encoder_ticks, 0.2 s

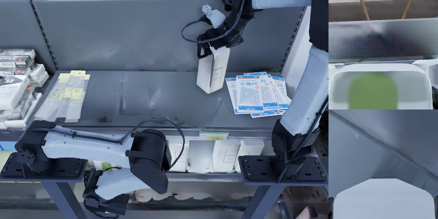R joints 20 93 70 -38 -7 -12, 370 -156 145, 42 28 -87, 55 -83 0, 98. L joints -98 180 37 39 -60 75, 132 206 -218, 87 1 -49, 0 100 3, 89. Camera -353 -9 581, 71 1 -70, 2 -100 0
2276,3105,2844,1619,1972,1915,98,939,4096,2471,2488,1370,2906,89

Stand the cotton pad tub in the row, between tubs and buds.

2276,3105,2844,1619,1972,1915,98,962,4109,2467,2580,1347,2956,69
